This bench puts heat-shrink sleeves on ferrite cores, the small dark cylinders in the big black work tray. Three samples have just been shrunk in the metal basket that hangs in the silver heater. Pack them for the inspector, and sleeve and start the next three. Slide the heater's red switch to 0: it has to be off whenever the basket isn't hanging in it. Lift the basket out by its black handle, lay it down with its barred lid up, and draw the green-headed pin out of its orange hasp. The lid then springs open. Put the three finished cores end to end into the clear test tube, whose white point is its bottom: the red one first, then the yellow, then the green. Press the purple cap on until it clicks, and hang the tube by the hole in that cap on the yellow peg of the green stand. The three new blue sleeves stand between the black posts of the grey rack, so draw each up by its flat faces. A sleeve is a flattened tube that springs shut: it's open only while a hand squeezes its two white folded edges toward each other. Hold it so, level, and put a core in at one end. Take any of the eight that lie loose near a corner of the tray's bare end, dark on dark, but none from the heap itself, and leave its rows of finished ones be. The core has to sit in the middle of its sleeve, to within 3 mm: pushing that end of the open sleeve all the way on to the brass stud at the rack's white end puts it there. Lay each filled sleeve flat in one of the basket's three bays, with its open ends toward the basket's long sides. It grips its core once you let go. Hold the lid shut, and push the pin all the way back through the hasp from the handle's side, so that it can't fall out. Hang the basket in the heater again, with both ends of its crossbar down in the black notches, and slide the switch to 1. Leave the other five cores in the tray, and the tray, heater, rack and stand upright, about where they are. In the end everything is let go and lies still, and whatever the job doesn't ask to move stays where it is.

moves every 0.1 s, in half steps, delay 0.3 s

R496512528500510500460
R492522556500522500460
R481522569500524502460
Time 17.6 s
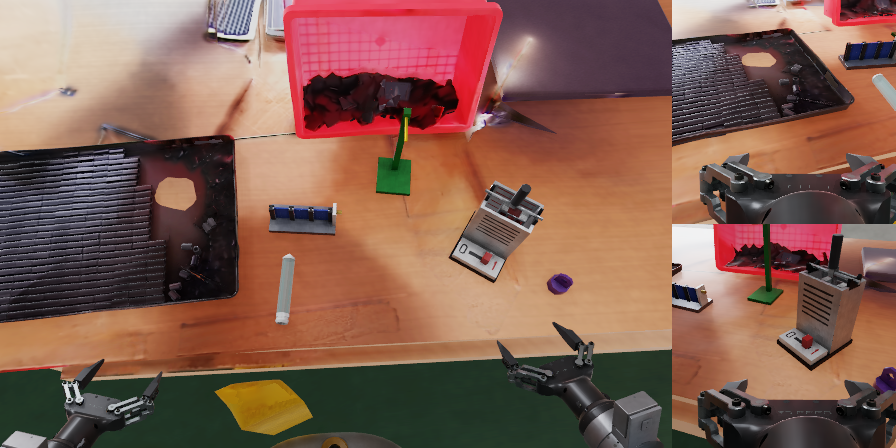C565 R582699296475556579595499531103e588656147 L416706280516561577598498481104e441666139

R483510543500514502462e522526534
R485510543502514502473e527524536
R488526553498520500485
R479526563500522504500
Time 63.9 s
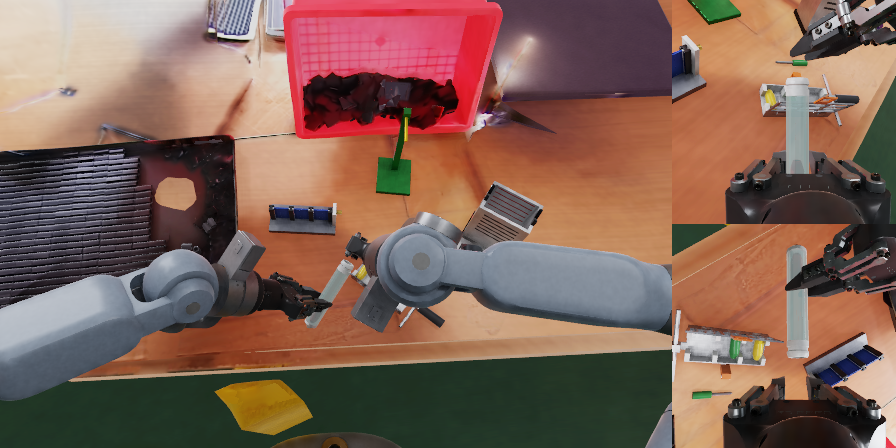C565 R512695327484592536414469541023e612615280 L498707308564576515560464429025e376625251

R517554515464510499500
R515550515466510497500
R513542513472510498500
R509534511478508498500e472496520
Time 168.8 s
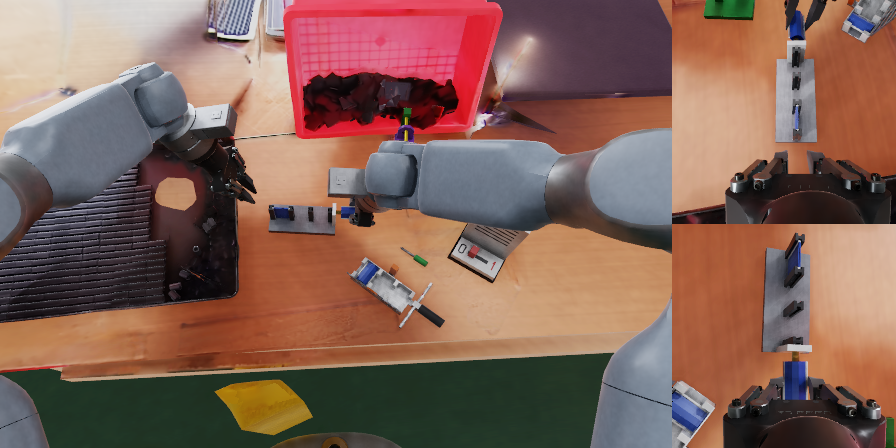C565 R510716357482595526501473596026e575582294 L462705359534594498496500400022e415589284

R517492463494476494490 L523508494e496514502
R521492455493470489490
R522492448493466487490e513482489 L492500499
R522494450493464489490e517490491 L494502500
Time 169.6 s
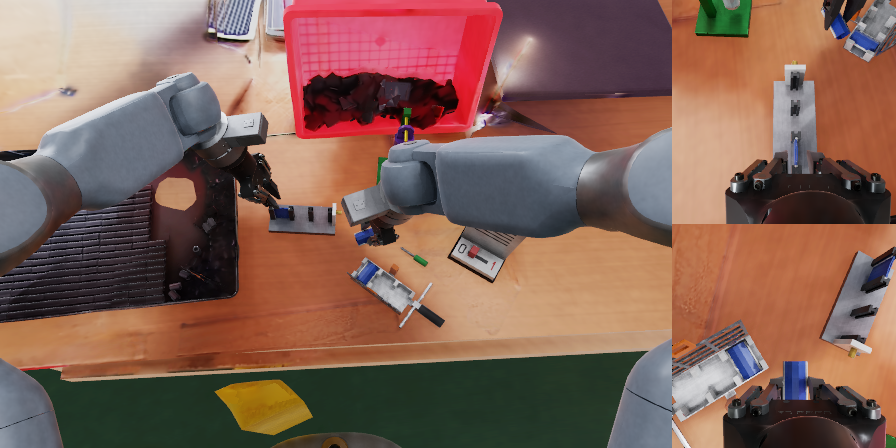C565 R517712341486598512461483591026e577575290 L472708358534594498496500400022e418592286

R522514450493468489490e512508501
R515514455492474493490
R513512465492478493490
R510508479496488496490
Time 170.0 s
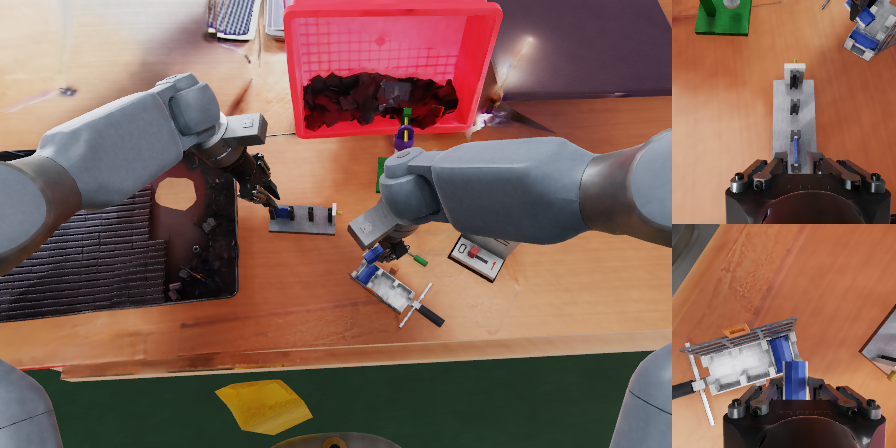C565 R521713332492600505439491579026e576572289 L472708358534594498496499400022e418592286

R509506485498490496490
R511508483498488496490e510510501
R509508483496490496490e514512503
R505508482496492498490
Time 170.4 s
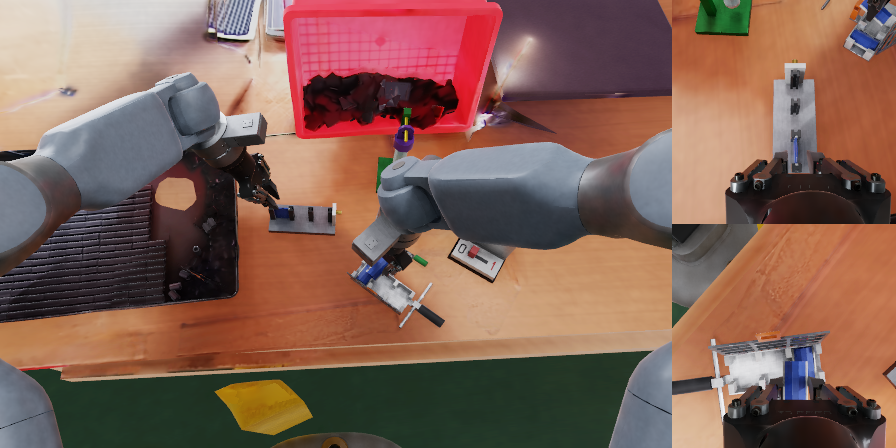C565 R523715326495600500428496570026e577573290 L472708359534594498496500400022e418592286

R505506486498492498490
R507506486498492498490
R509506487498492496490
R509506487498492496490
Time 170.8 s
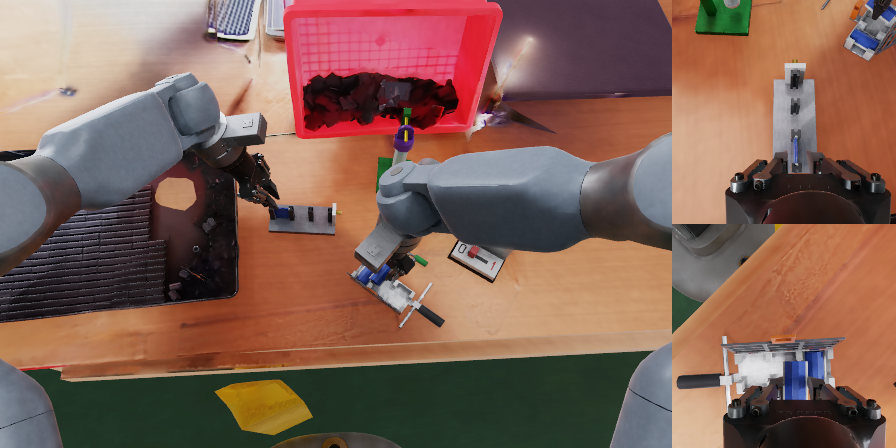C565 R524716323497600498424498565026e578574290 L472708359534594498496500400022e418592286

R505504490e510508501 Le492506497
R504502494e512510501 Le492506497
R502504496 L504498500
R502504496 L504498500
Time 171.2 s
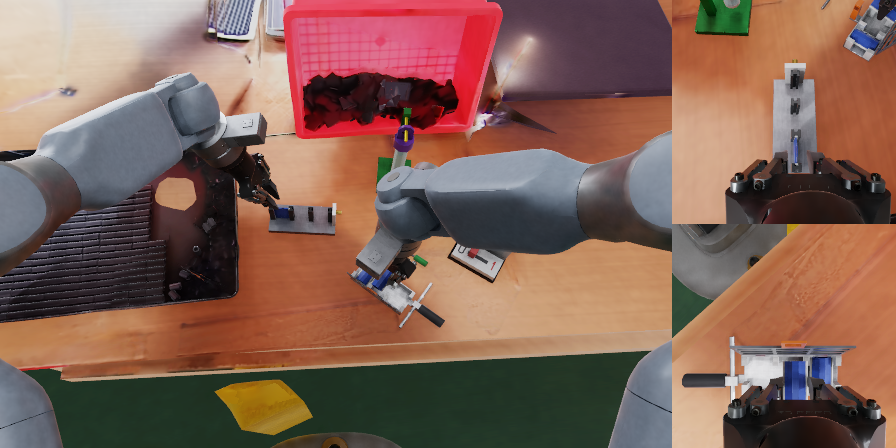C565 R525717321498600497421500561026e577574290 L471708359534594498496500400022e418592286

R504502498
R504502498
hold
hold
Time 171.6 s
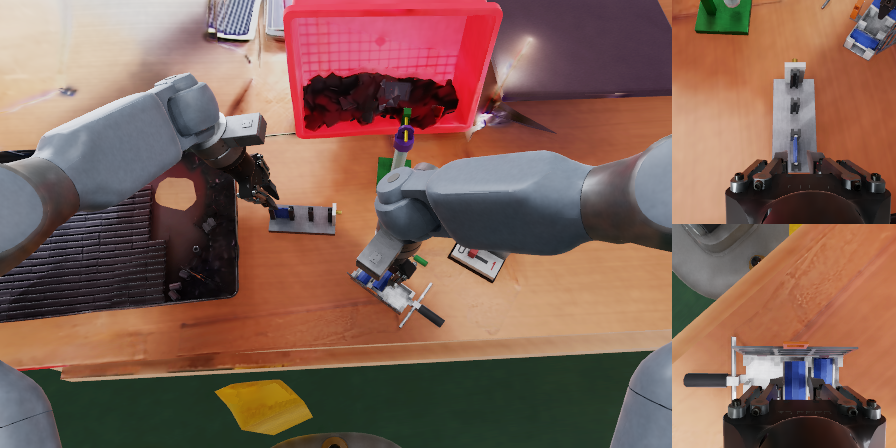C565 R525717321498600497421500561026e579575290 L472708358534594498496499400022e417593286

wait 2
R502510500 L504516498
R502518500500502500490 L510532499
R500520502 L512540497
R498516504 L512534499
R500512504e508518505 L508524503
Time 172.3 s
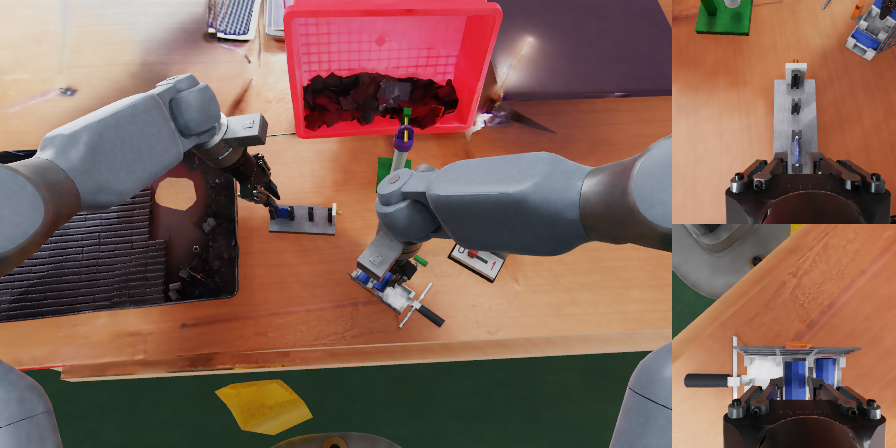C565 R525719320499600497421501561026e579576291 L472711358534594498496499400022e418594287

R498510500e510516505 L506514502
R494508498 L502504502e492510499
R494510500494500506490 Le490508497
R496512502489500509490
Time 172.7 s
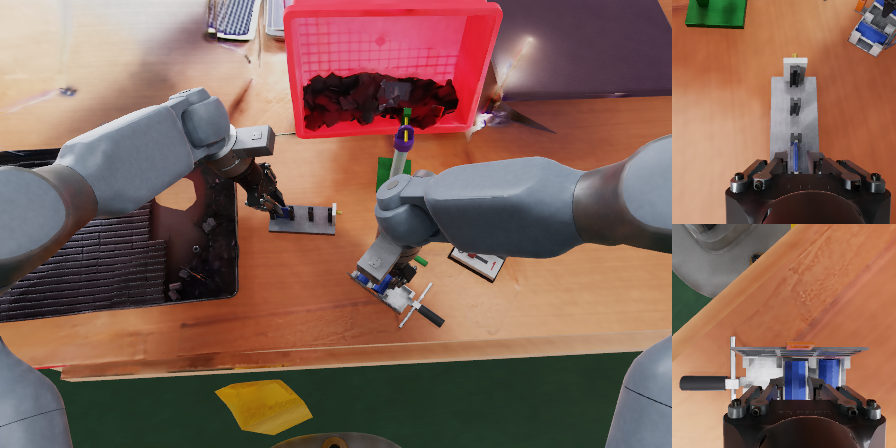C565 R526721321499600497421501561026e579579292 L474716358534594498496499400022e419598288

R500512506489502509490
R500506504494502506490
R498506504494502506490
R498508502489500507490
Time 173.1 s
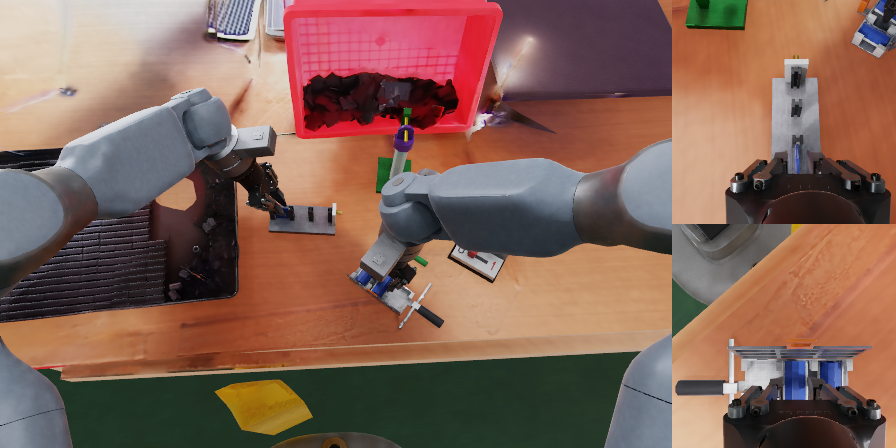C565 R525724320494599491421501561026e581583292 L474716358534594498496500400022e418599288

R500510504489500509490
R499504508496502506490
R498500506
R496500502
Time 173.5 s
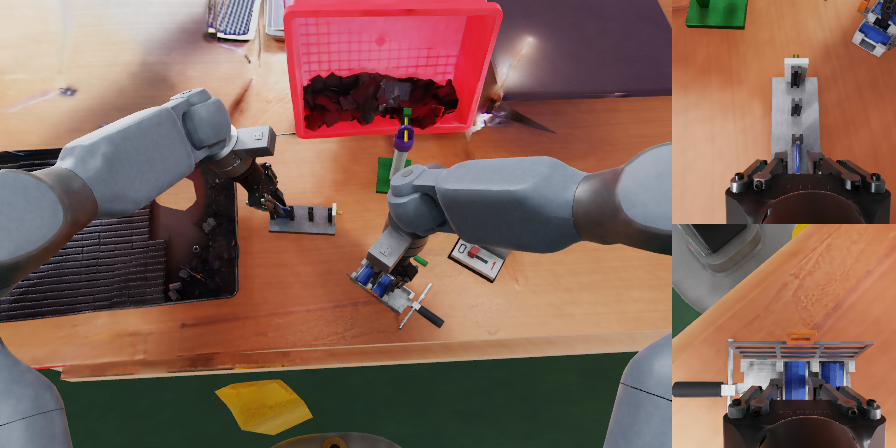C565 R525726320490598485420501561026e582585293 L474716358534594498496500400022e418599288

hold
hold
hold
hold
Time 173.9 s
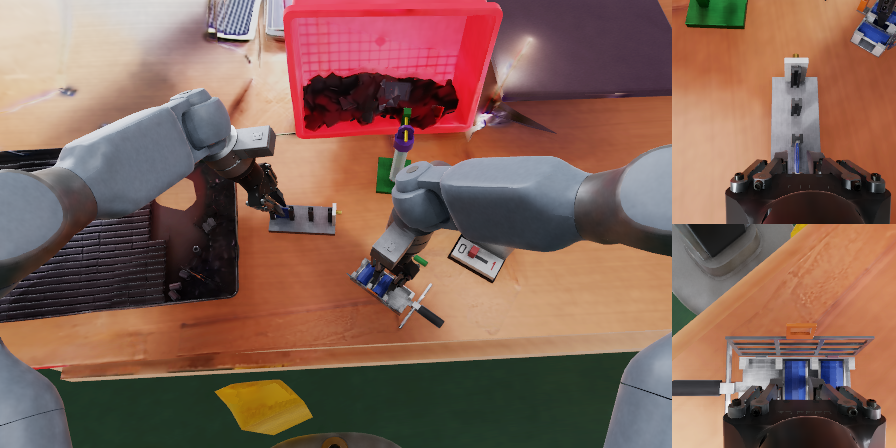C565 R525726320489598485421501561026e583587293 L474716358534594498496500400022e418599288

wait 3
R500500500500500500514 L500500500500500500478
R500500500500500500510 L500500500500500500478
R500500500500500500508 L500500500500500500487
R500498502
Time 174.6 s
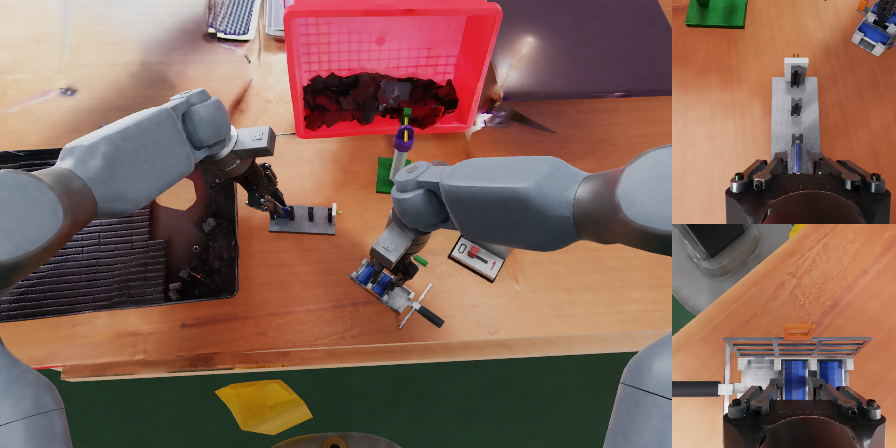C565 R525726320489598485421501561027e583587293 L474716358534594498496499400017e418599288

R500498502
R502500500
R502488500
R502476500
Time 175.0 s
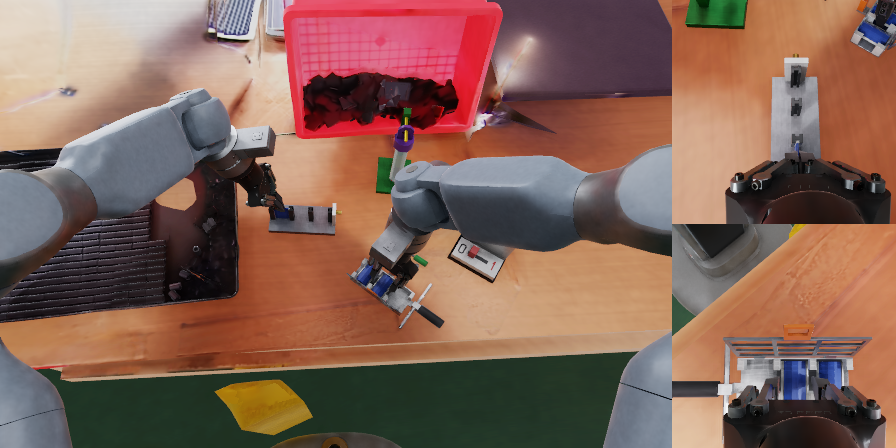C565 R525726320489598485421501562035e583586293 L474716358534594498496499400003e418599288

R496452506502504506500 L500472500
R491438511501510510500 L500444500
R486446521503518518500 L506422504500496496498
R482464527504524524500e566512473 L510422505498490494498
R493484515501516516500e550518482 L506450500498492496498e479488486
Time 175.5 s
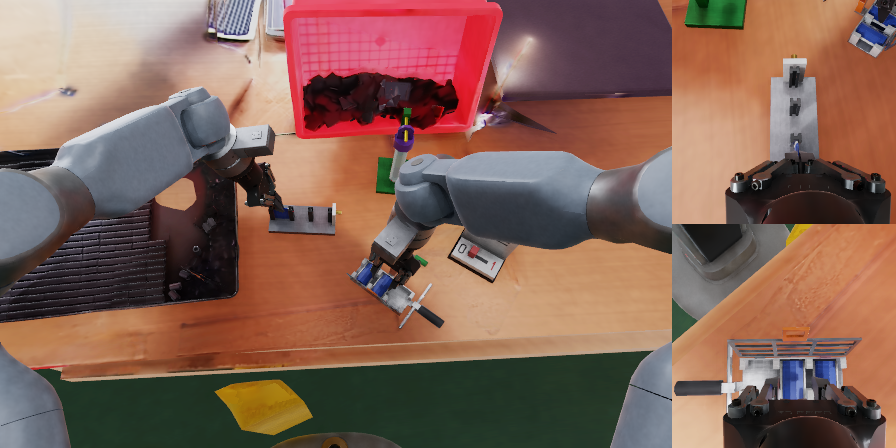C565 R524720321486598485423499563035e586584291 L474713358534594498496499400003e417598287

R489486515501516518500 L514472503497486490498e473508490
R480478525502522526500 L520488500491476481498
R486474529504528528500 L518494501492470479498
R482476527504528528500 L520492504492470479498
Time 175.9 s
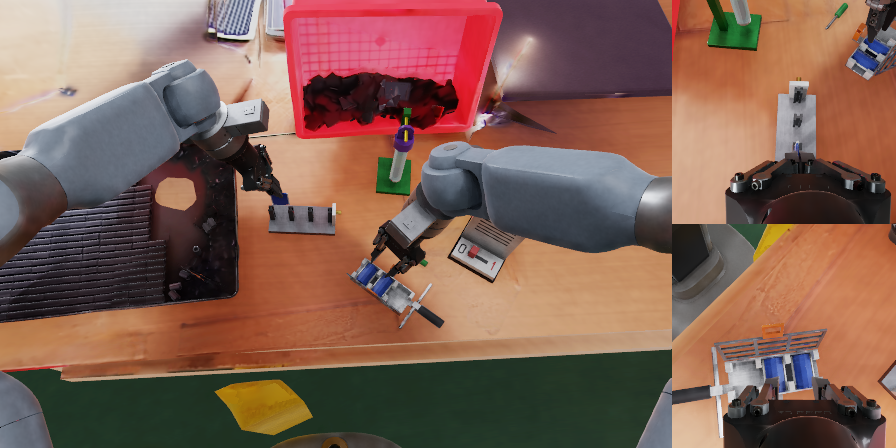C565 R521713326472595490433488573035e596584286 L475701359538593499502498400003e414592284

R480474525504526528500 L522492500492472479498
R482476525502526528500 L522494500491472481498
R480474527502526528500 L520494500489470481498
R482476527502526528500e544538471 L522494500490470479498
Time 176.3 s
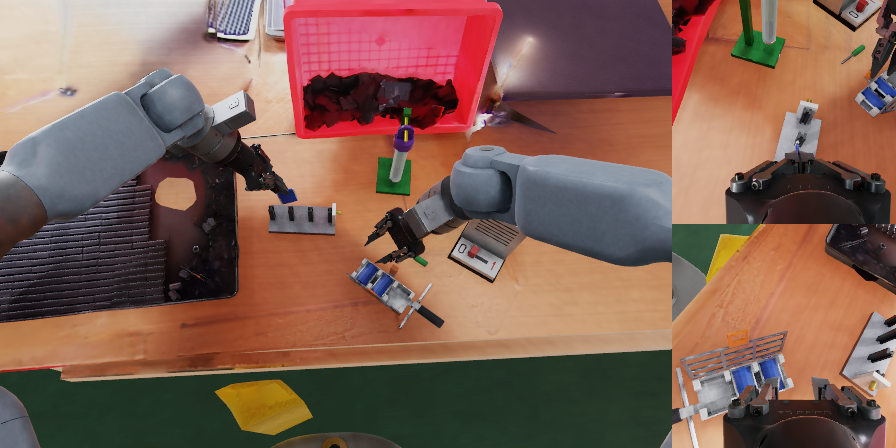C565 R517707333450586502454472584035e607589280 L479698360552585504525489404003e406597282

R482476527504526528500e544542471 L520494502492472479498
R482476527504528528500 L520494500492472479498
R480476525502528528500 L522492500490472479498
R480476525502526528500 L522494498490472479498
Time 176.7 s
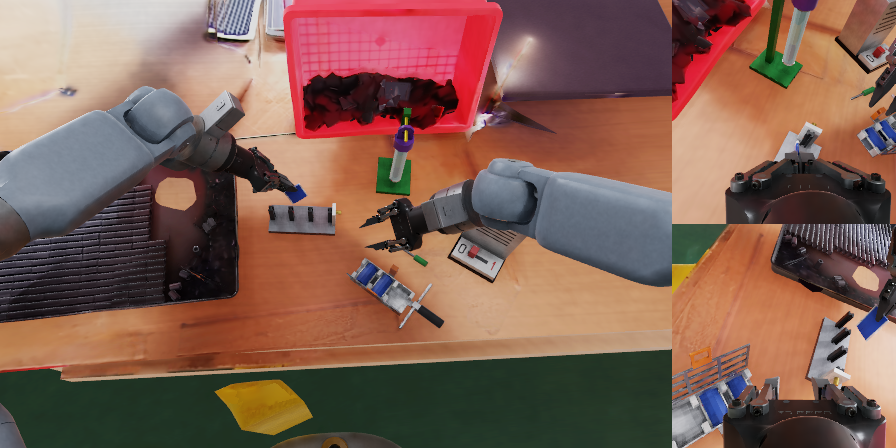C565 R513701340435574515478463590035e615595275 L483697361562578511543478412003e400601278

R482476523502526528500 L522494500491470481498
R482476525502526528500 L520494498491470481498
R480476525502526528500 L524492496490472479498
R478478526504524528500e511542493 L522492498492474479498
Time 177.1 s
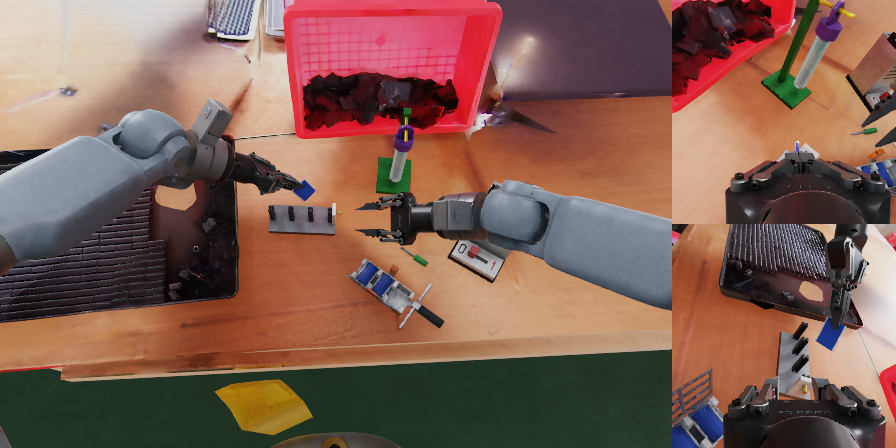C565 R509696346426559531505459591035e620601271 L486695362569569521557465426003e394606274

R485488513503514516500e506532494 L514496497495484488498e492502493
R483502509499508508500 L510498495496492494498e498494498
R479500516499506508500 L508496501498492496498
R479504514500504506500 L510496501498492494498
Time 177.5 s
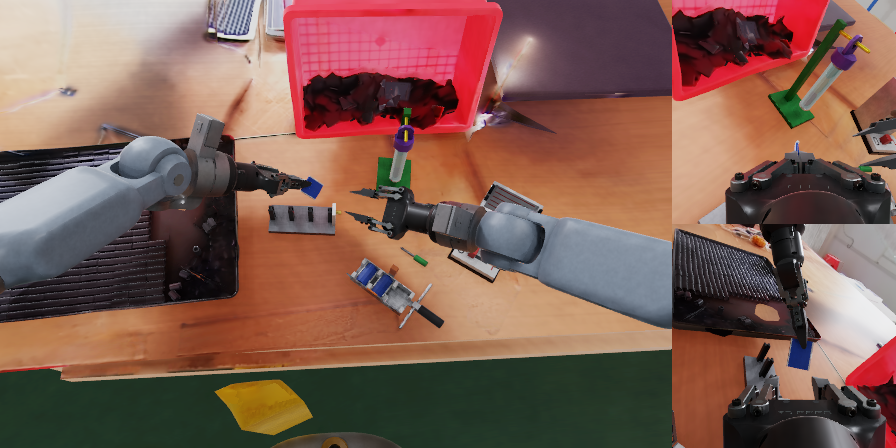C565 R506691351423546544525459588035e622606270 L489694362573562529564454438003e390610270

R487504515502506504500 L508498501498492494498
R489500511502504504500 L506500500498494496498
R489502507 L506496498498496496498
R493502510500504504500 L504496500498496496498
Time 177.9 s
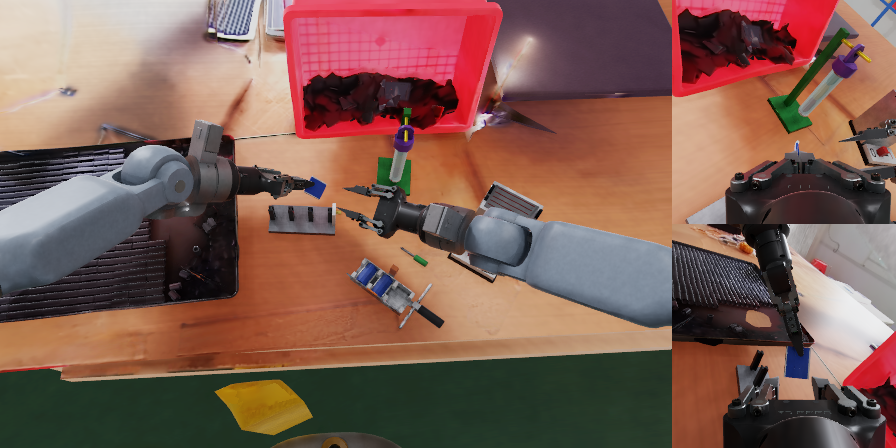C565 R502691355423542548532460586035e620610272 L491694362573559533566451443003e389610270

R491500509 L502498500498494496498
R492504505 L504498500498494498498e502492502
R491500509502502502500 L504498500e504490502
R496500506 L504498500
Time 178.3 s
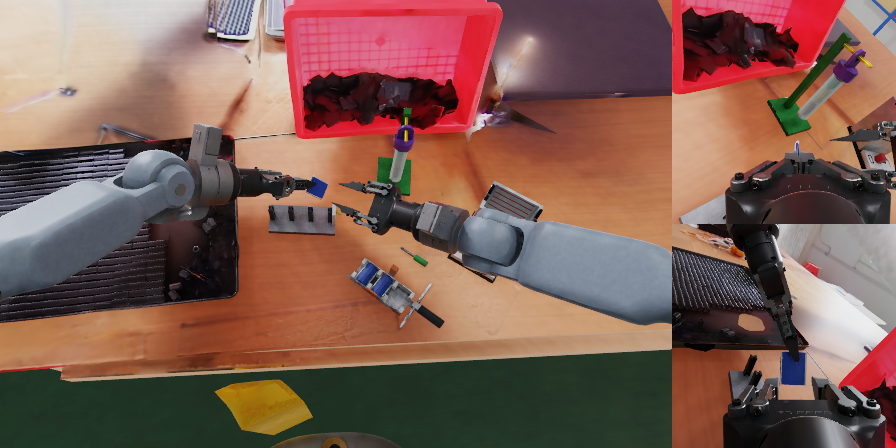C565 R500692356423540549534461586035e618611274 L491693362574558535566448446003e388610269

L504500500
hold
hold
hold
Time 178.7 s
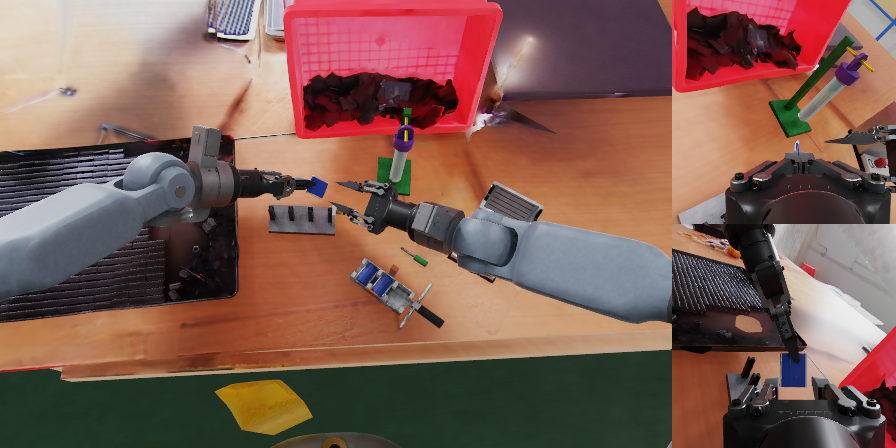C565 R499692357423539550535461585035e618612275 L491693362573558536567447447003e388610269

hold
hold
R487506507500500502514
R477512514500500502514
R477516516498500500511
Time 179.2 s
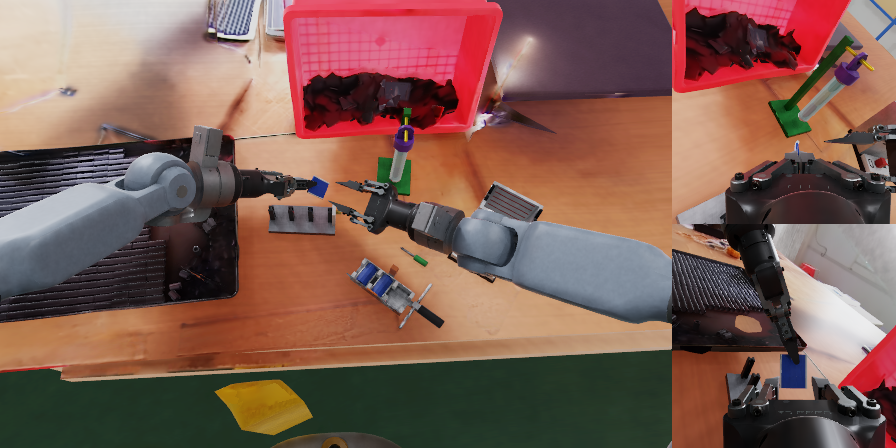C565 R499692357423539550535461585035e617612275 L492693362573558536567448447003e388610269

R489508513
R491508511
R491510509
R489510509
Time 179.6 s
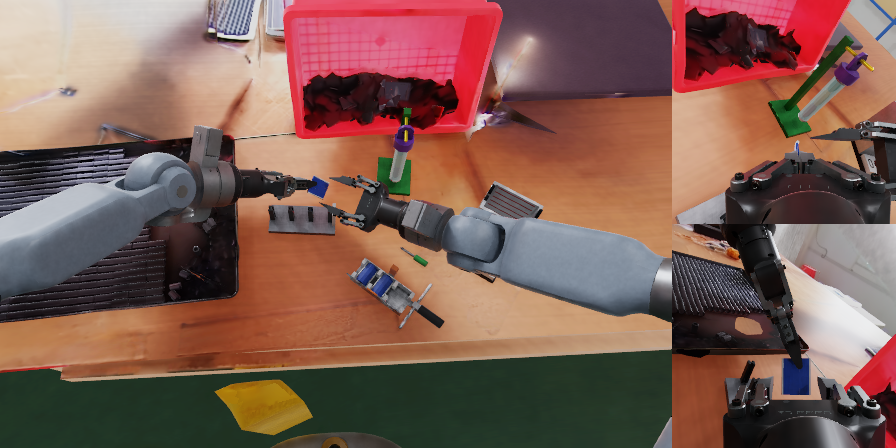C565 R495694359422538550535461585049e614613278 L492693362573558536567448447003e388610269

R493506510
R493506510
R493506510
R491508507
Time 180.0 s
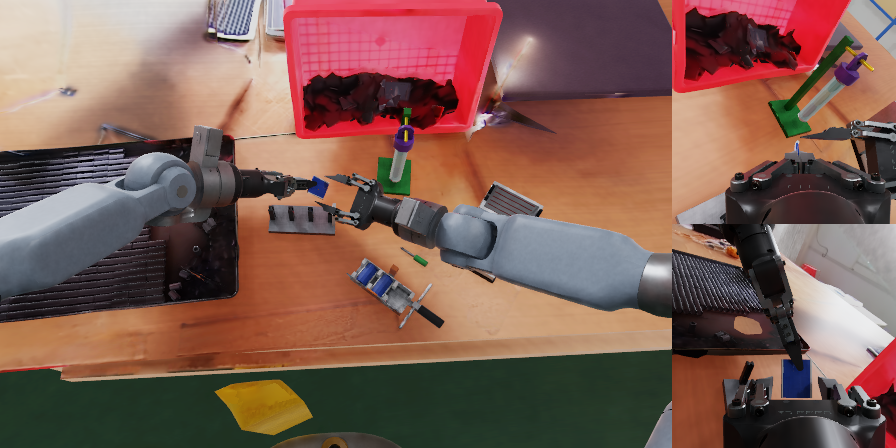C565 R493695361422539550535462585049e612614280 L492693362573558536567448447003e388610269

R496504506e498514500
R500502504e502512498
R504502502
R504504502
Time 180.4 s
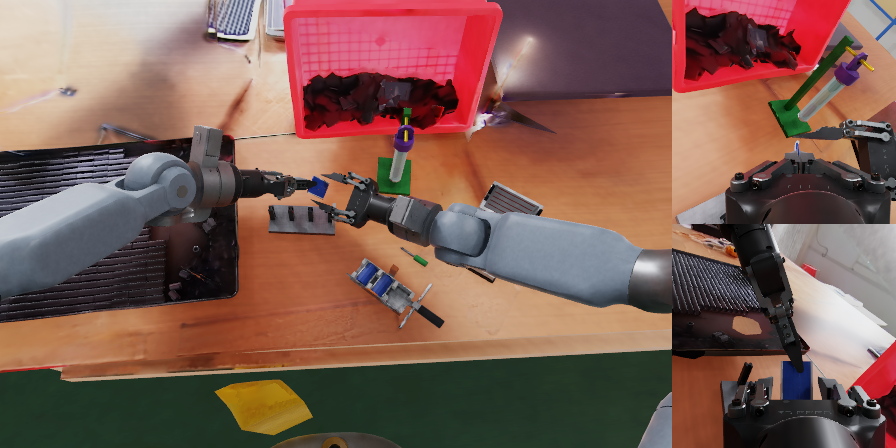C565 R491696362422539550535462585049e610615281 L492693362573558536567448447003e388610269

R504502502
R504502502
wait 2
R500500500500502500460
R500500500500502500460
R498500498500500502460
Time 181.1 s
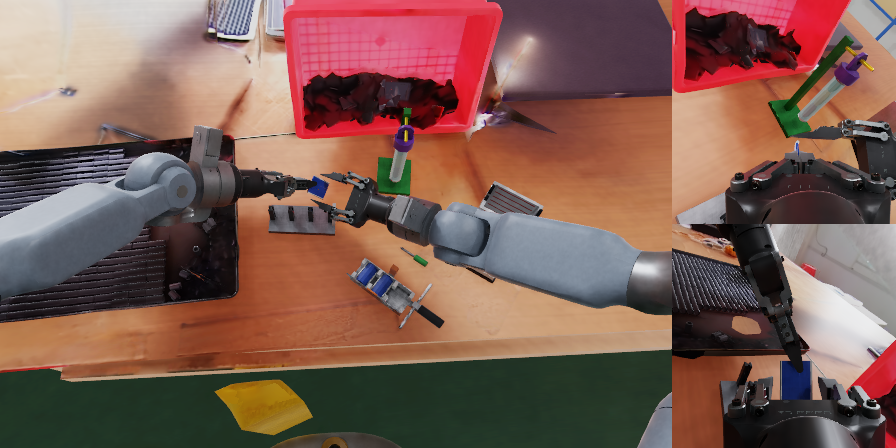C565 R491696362422539550536462585049e611616281 L492693362573558536567448447003e388610269

R498500498500500502466
R498500498500500500466
R498500498500500500466
hold
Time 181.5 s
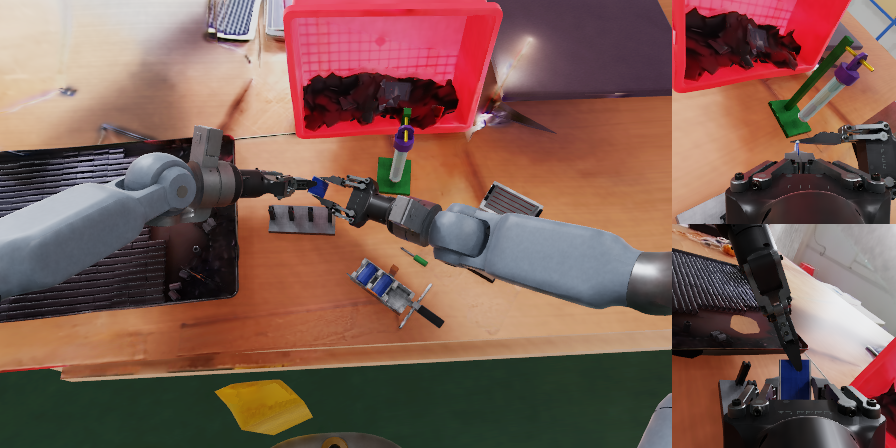C565 R491696362423539550536462585035e611617281 L492693362573558536567448447003e388610269

hold
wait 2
L500498500500500498522
L500498500500500498522
L500500500500500498518
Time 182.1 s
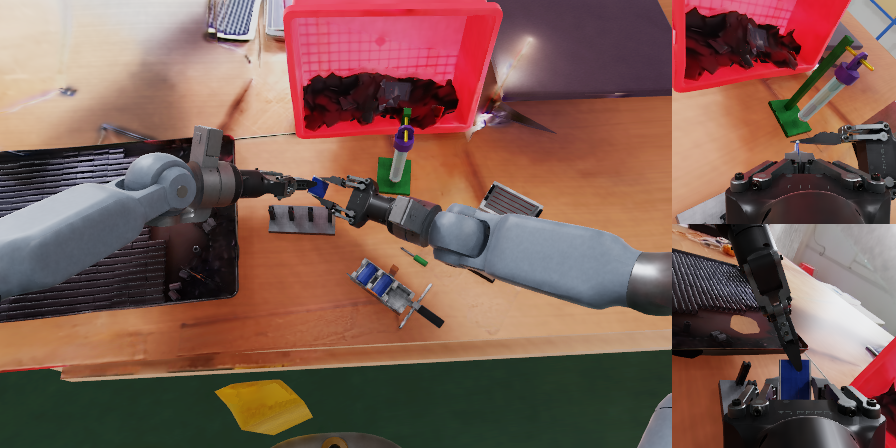C565 R491696362423539551536462585035e611617281 L492693362573558536567448447002e388610269

R500500500500500500474
R502500502500500500474
R502500502500500500474
R502500504
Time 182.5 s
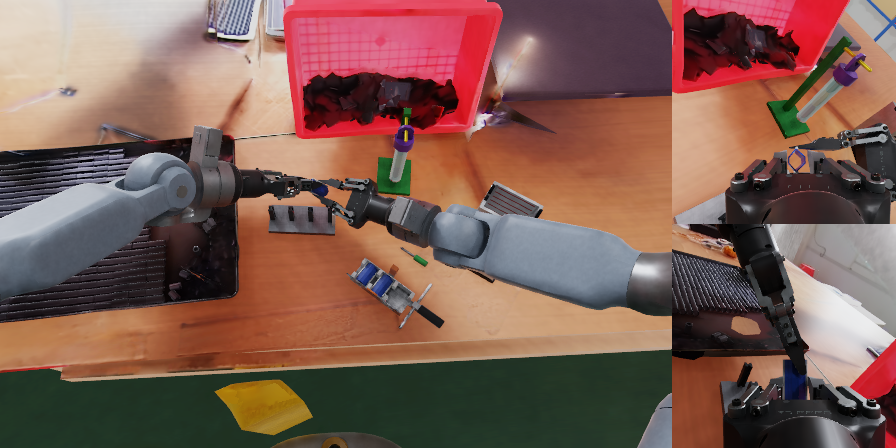C565 R491696362422538550536462585026e611617281 L492693362574557535566447447023e388610269

R502500504 L475488490502502502500
L450474476504506502500
L459478483
L463504479506516506500
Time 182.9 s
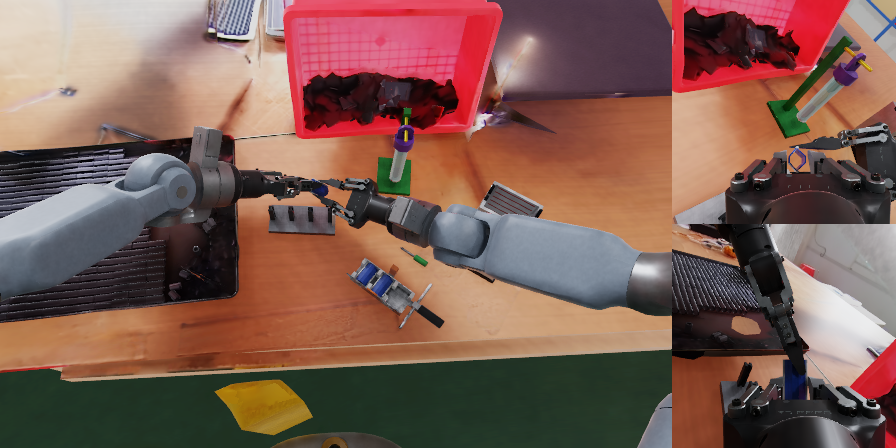C565 R491696362422538550536462585026e611617281 L491693362574557535566447447024e388610269

L458520469509532511500
L434526477511534511500
L433526483511532511500
R505502492497494486490 L433526481513532513500
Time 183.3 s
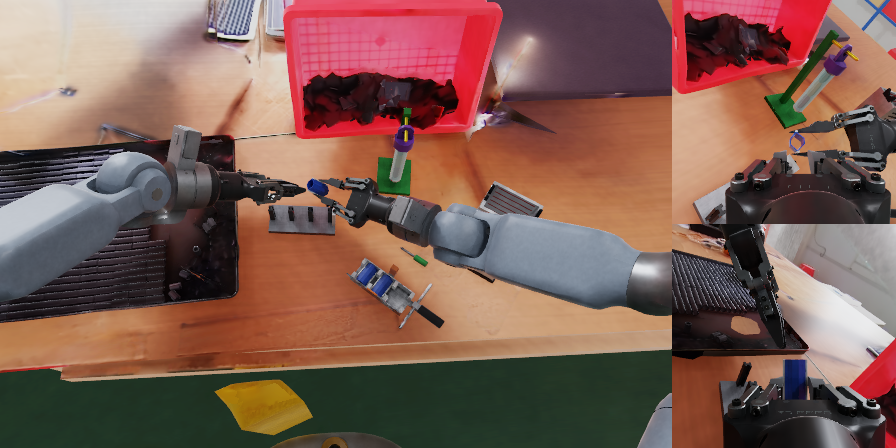C565 R491696362422538550536462585026e611617281 L484691357576558530561452438024e384607264

R507504485496488474490 L439524479513534511500
R507492485496484470490 L441524480513534511500e504510506
R507498481494482467490 L439526481513532513500e504512506
R507498483496484468490 L441524480511532511500
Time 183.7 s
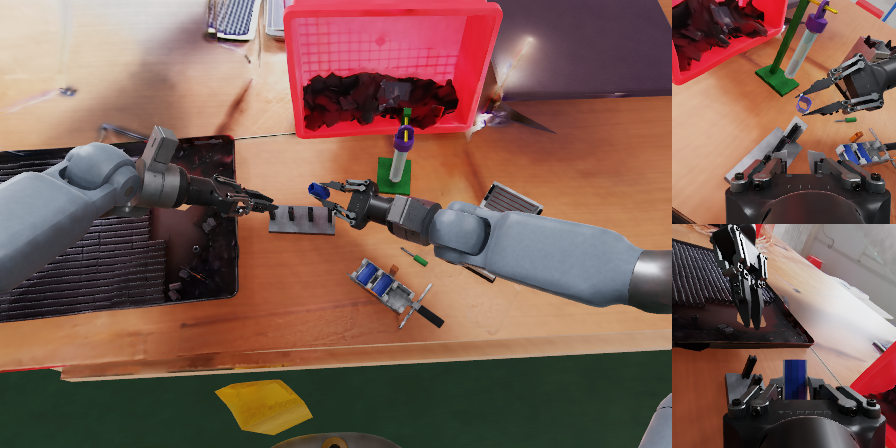C565 R492698361424545547531461587026e610614281 L471696351577562515546462420024e384607265

R507496483496484470490e487466507 L439524479513534511500
R507500481494484467490e483468509 L440528477513534511500
R509498485496486468490 L440528477511534511500
R507494486496484470490 L442528478511534511500
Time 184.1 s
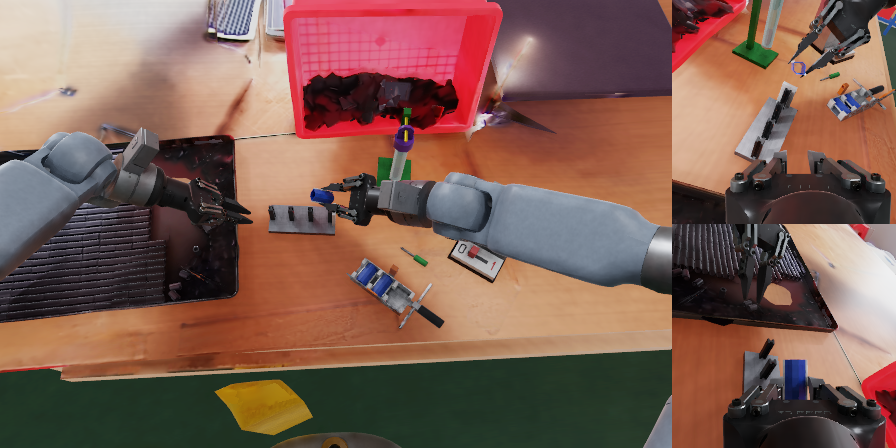C565 R494698356433565535509460591026e607604283 L458701345574568500523475406024e386608266

R511498487496484468490 L442528478513534513500e506512506
R513500489496484468490 L440528475513534513500e502510502
R511498487496484468490 L444522478513534509500
R515500489496486468490 L442524478513534511500
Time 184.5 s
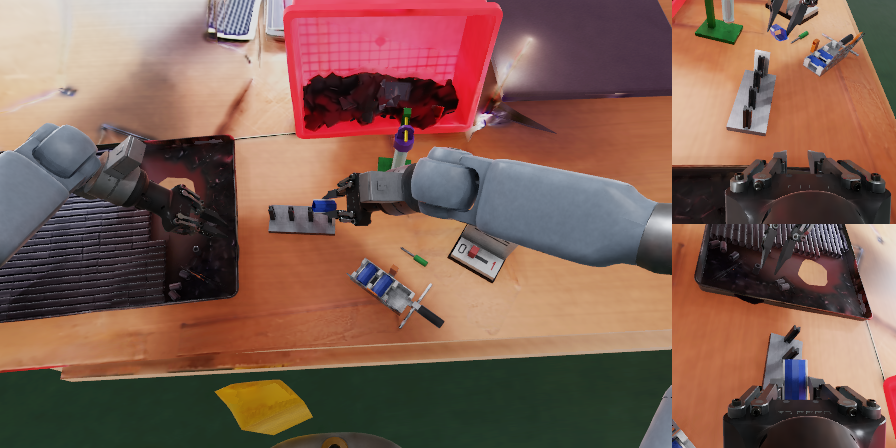C565 R495699352446581525489465593026e601596286 L445707340566574489500485401024e388609268

R513498489496486468490e451470516 L444528474511534511500
R510498497498492480490e473488510 L469516484506520506500
R504496498499492484490 L471514488506516506500
R510500495498492480490 L465516483508522507500
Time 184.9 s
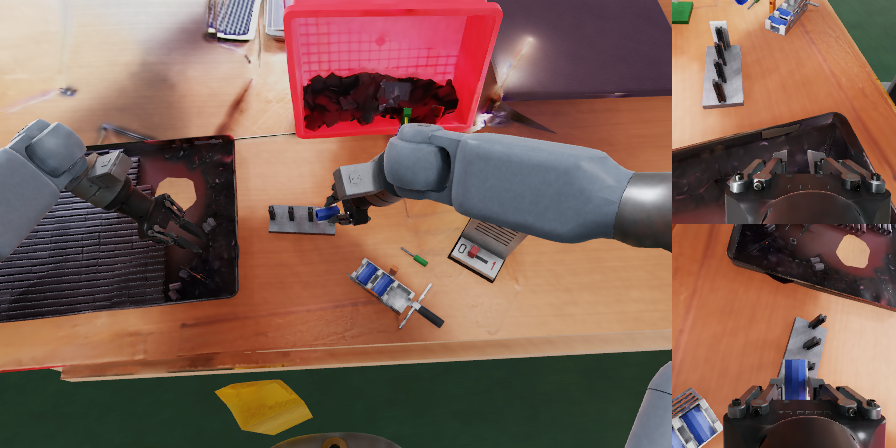C565 R498700348464592516471473592026e592589290 L433711334557580480475494403024e388610269

R507498492498490480490 L465514485508522507500
R508498501501496490490 L479508492504512504500
R506500504 L485506493504508504500
R506500502 L481506493504510504500
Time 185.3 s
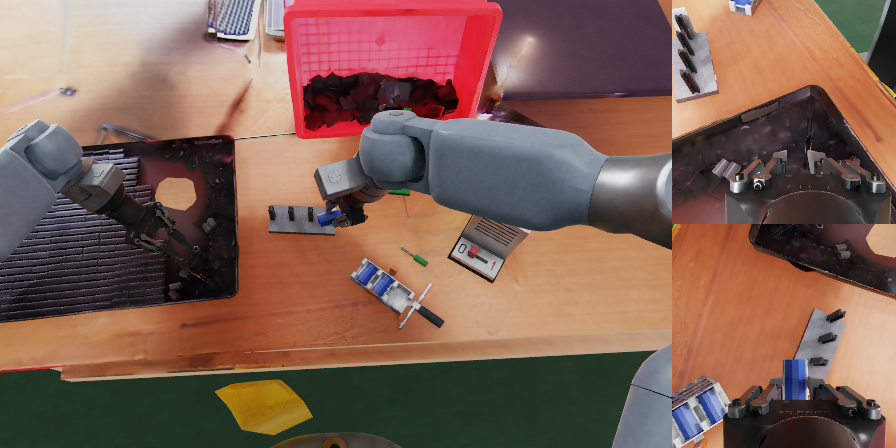C565 R498699346475596511462480590026e586586292 L427715331551583477463497407024e388610269

R504500502 L483506493504512502500
R504500502 L485506493504510502500
R504500502 L488506493502506504500
L490504493502506502500e504490502
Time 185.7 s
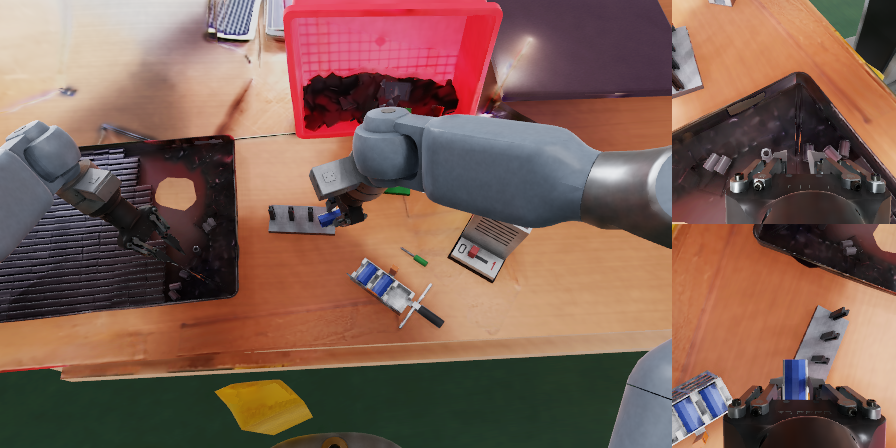C565 R499699346476596512462479590026e584585292 L424716330547585476456499410024e388610269

Re492490499 L490502497502506502500
Re492490499 L490504497502506502500
L492502497502506502500
L496500498
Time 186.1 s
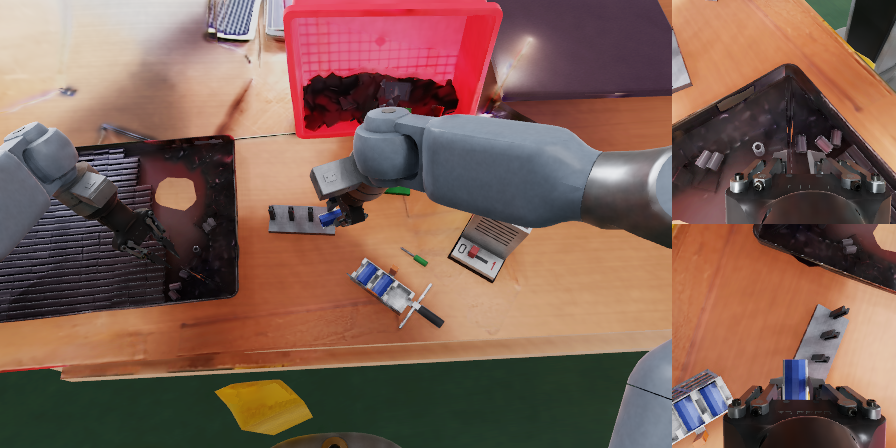C565 R499700346476596512462479590026e584585292 L421717329545586475453499412024e388609269

L500500500
hold
hold
hold
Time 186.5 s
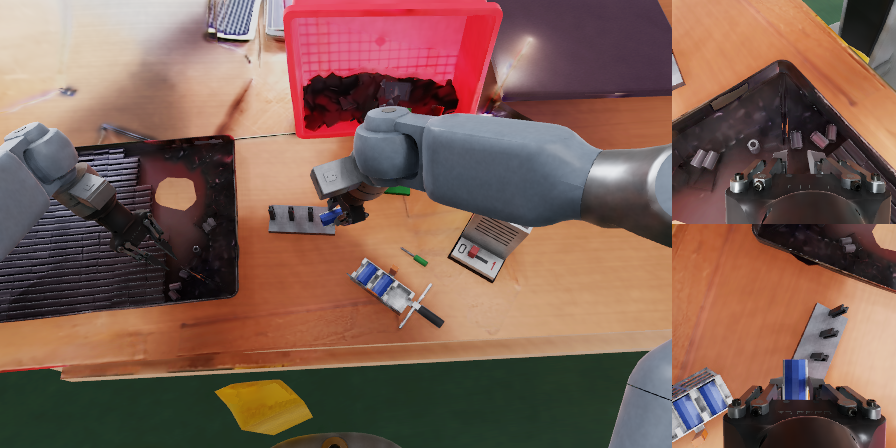C565 R499699346476596512462479590026e584584292 L420717328543586475450499413024e388609269

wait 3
L506510496500494500500
L511520493500490500500
L507522486500492500500
L507520488
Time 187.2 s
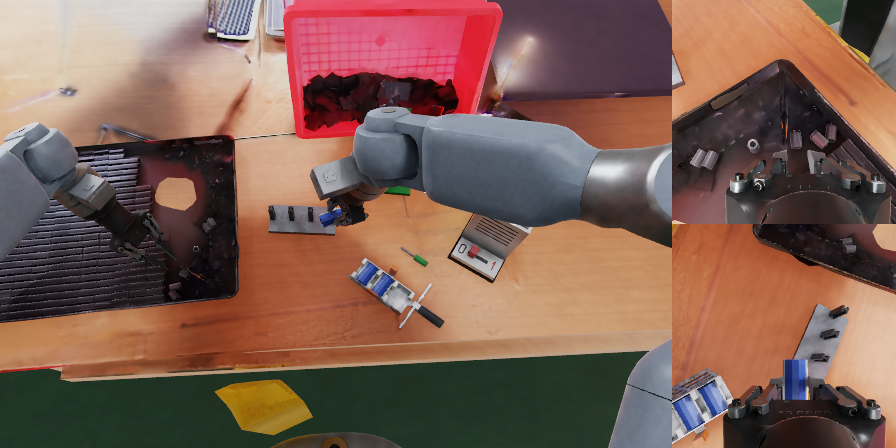C565 R499699346476596512462479590026e583584292 L421718329544587476451500413024e388609268

L507516488
L507516490498498500500
L502512494
L502510494
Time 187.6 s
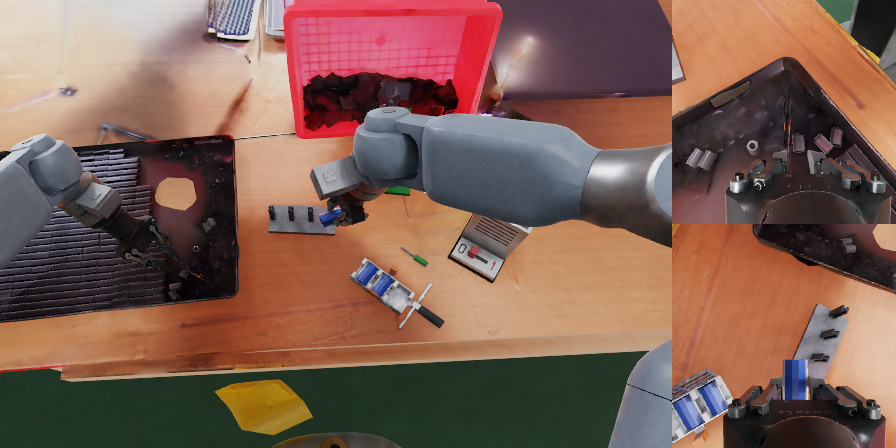C565 R499699346476596512462479590026e583584292 L422721327544587477454500411024e387609267

L504510496
L504512494
L504514494e494514496
L504508496e494512494
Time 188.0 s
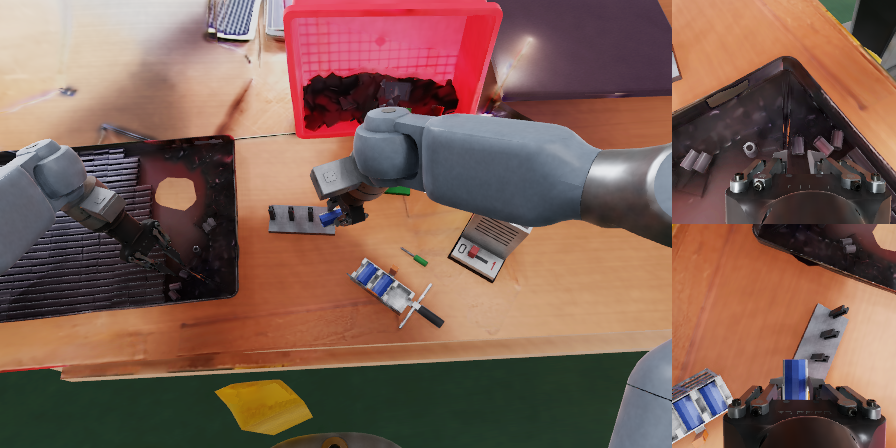C565 R499699346476596512462479590026e583584292 L423723327545587478455500411024e387610267

L502502498
hold
hold
hold
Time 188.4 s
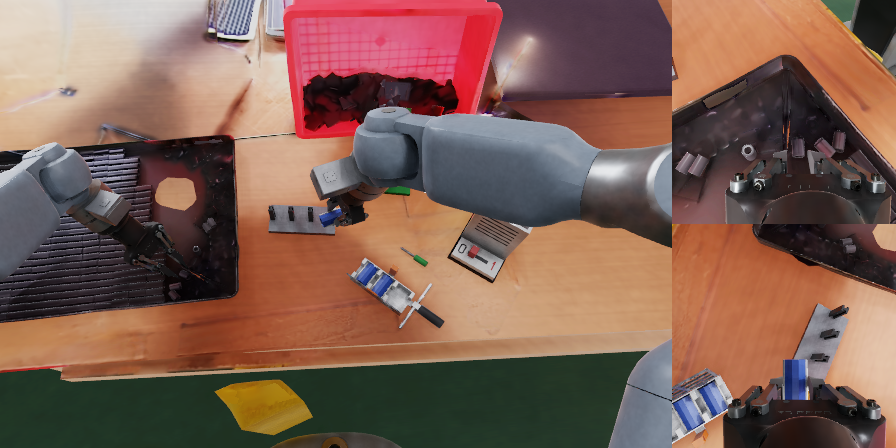C565 R499699346476596512462479590026e583584292 L424725326544587477455500411024e386612267

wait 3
L500500500500500500476
L500500500500500500476
L500500500500500500485
L500500500500500500489
L500500500500500500489
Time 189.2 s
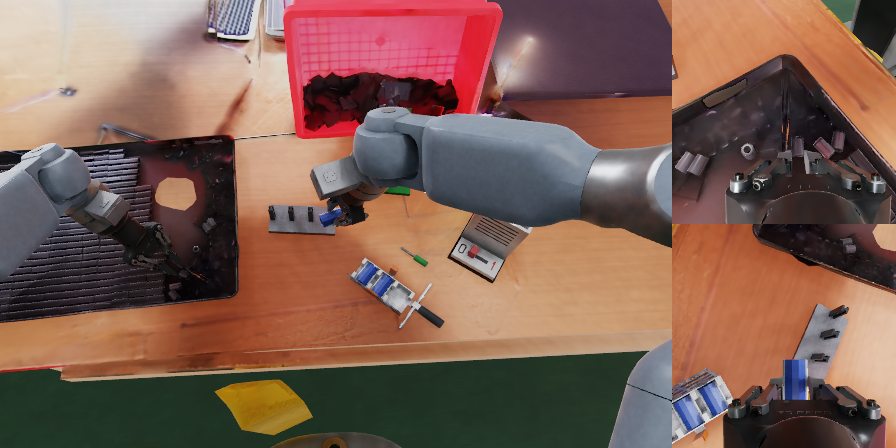C565 R499699346476596512462479590026e583584292 L424725326545587477455500411012e386611267

L500500500500500500489
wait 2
L504472500502498500490
L508442501504496500490
L531436510514488495490
L557452512523480492490
L568468503525478492490
